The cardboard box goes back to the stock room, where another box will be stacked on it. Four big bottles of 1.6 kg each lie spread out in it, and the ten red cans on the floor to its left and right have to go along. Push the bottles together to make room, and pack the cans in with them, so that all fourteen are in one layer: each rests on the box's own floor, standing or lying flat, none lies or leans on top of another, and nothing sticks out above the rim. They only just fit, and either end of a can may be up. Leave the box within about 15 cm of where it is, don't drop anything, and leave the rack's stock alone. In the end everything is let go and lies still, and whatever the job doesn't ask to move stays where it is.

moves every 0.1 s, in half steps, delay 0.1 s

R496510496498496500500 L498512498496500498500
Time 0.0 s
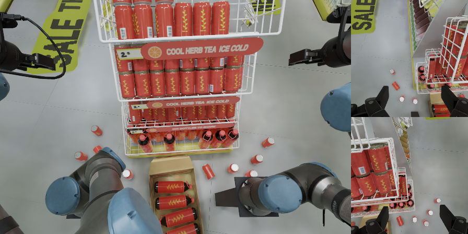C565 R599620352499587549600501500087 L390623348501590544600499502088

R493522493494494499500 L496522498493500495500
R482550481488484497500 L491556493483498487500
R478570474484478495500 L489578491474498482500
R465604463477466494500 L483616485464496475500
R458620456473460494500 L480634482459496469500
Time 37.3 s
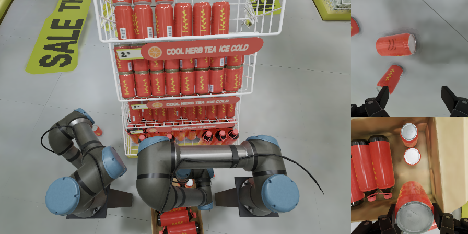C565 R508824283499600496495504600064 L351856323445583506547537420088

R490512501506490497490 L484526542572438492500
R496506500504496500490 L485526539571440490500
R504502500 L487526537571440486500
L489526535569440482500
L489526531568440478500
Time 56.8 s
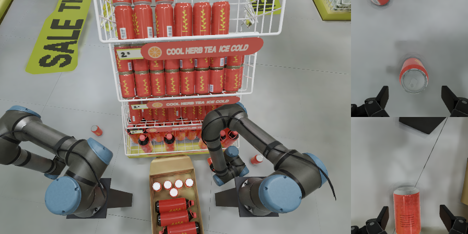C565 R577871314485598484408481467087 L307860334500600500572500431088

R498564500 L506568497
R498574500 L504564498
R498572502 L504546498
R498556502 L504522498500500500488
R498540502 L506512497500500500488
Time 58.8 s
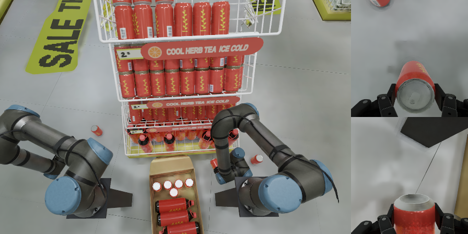C565 R580873306476594474415467459065 L308858334500600500572500431065

R513504483504436500490
R506506497508434501490
R504506504508434499490
R503514516512434497490
R500520526516436495490
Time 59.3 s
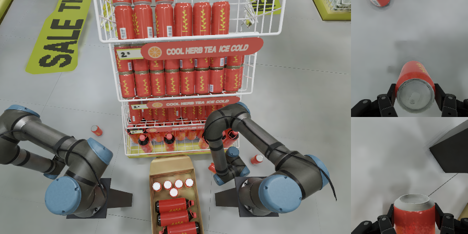C565 R583875303492595469446470421065 L308858334500600500572500431065

R497536532516442495490
R497544530514448495490
R498550518508468497490
R499546508504484498490
R500538502
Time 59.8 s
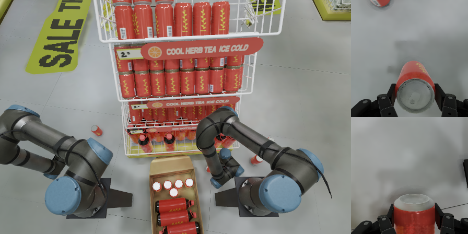C565 R583883308506597478479480404065 L308858334500600500572500431065

R500530500
R500516500
R500508500
R498500502500500500523
R498500502500500500523
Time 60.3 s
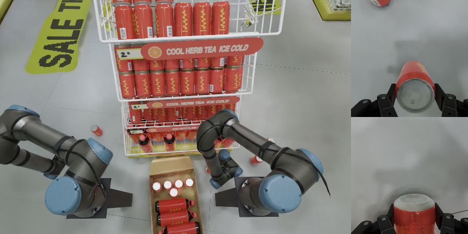C565 R583888308506597478479480404065 L308858334500600500572500431065

R498500502502500500523
R498500502502500500514
hold
hold
hold
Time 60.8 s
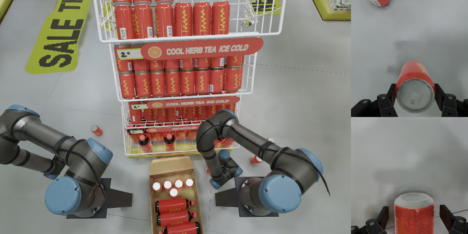C565 R583888308506598479479481404087 L308858334500600500572500431065

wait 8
R500492500
R500482500
R498458502
R497438506
R497426506
R497426506
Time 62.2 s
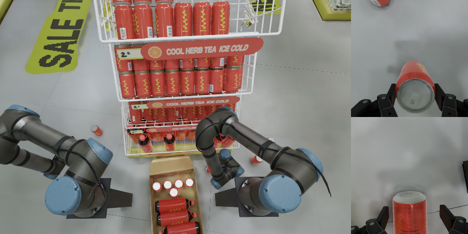C565 R583880308507597478479480404087 L308858334500600500572500431065

R496444504
R496462504
R496484504
R496492504
R496498504
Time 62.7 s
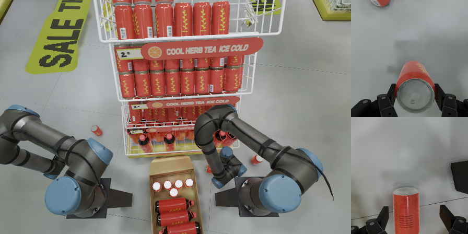C565 R583870308507597478479480404087 L308858334500600500572500431065

R496498504
R498500504
hold
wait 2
R498500500501500508500
R496500500501502514500
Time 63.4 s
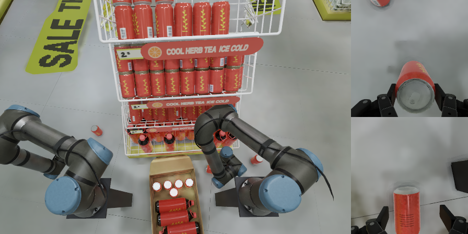C565 R583870308506598479480481404087 L308858334500600500572500431065

R494502501505506530500
R494504499508508539500
R494504499510510549500
R492502499510510549500
R492502501510512549500
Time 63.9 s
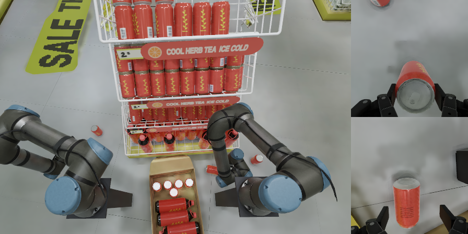C565 R581870309479596484480480404087 L308858334500600500572500431065

R492502501510512549500
R492504499511512551500
R492504499509510553500
R492506499511510555500
R492508501511512557500
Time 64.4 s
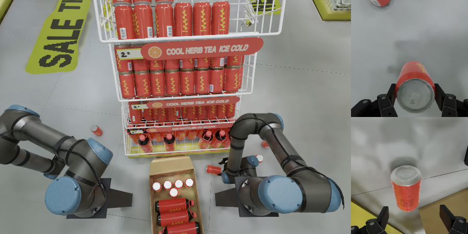C565 R579871309441581495480479404087 L308858334500600500572500431065

R494512499510512549500
R494514499508510543500
R496530496504504526500
R498548498503502516500
R498562496
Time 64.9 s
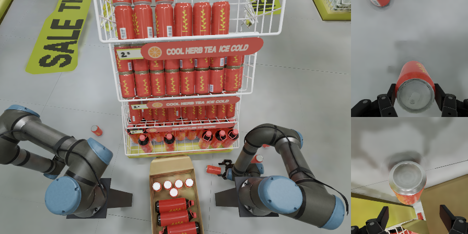C565 R578875310418557505480479404087 L308858334500600500572500431065

R498566496
R498554496
R498540496
R498518496498500500488
R498508496500500500488
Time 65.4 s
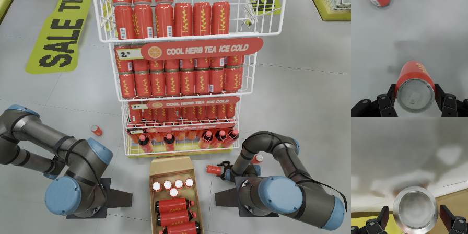C565 R578887310417556505480479404087 L308858334500600500572500431065

R500500496500500500489
hold
hold
hold
hold
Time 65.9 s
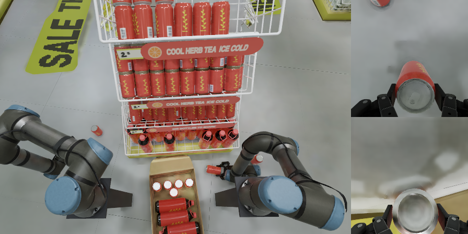C565 R578887309417556505480479404075 L308858334500600500572500431065

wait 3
R500500500500500500469
R500500500500500500469
R500500500500500500471
R500500500500500500480
R500500500500500500480
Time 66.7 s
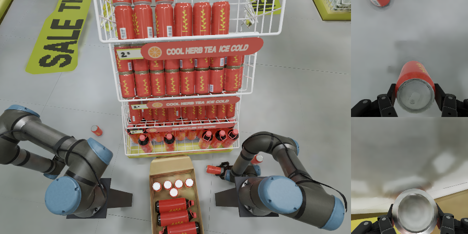C565 R578887309417556505480479404065 L308858334500600500572500431065

R500500500500500500480
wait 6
R500490500
R500482500
R500454502
R500436504
R500422504
R500424504
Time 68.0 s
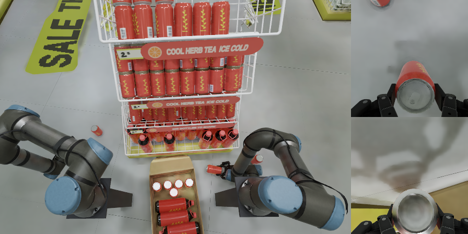C565 R578879309417556505480479404065 L308858334500600500572500431065

R500440504
R500458504
R500482504
R500492502
hold
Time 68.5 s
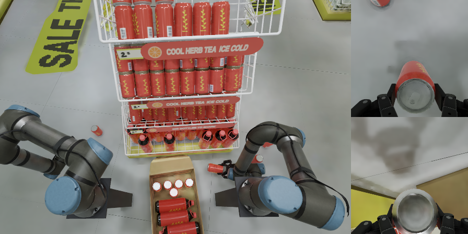C565 R578868309417556505480479404065 L308858334500600500572500431065

hold
R496502500498496496490
R492504497495492490490
R485508489490480479490
R478512482487470469490
R472514474484458457490
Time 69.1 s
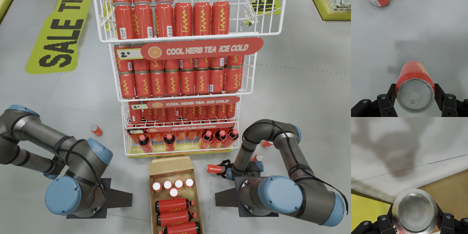C565 R576869308422563496486477404065 L308858334500600500572500431065

R469514471485454449490
R469510469489450445490
R469508469495448444490
R469500471499444448490
R469496473504442449490
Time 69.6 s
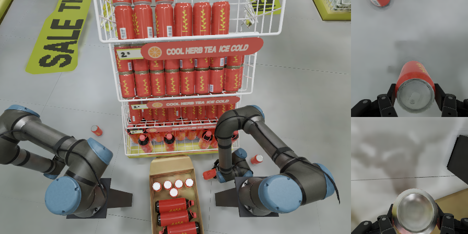C565 R570872300461586467511469406065 L308858334500600500572500431065

R470482477510438455490
R472474476514434459490
R472450478515424467490
R472436480516418473490
R472418482510412479490
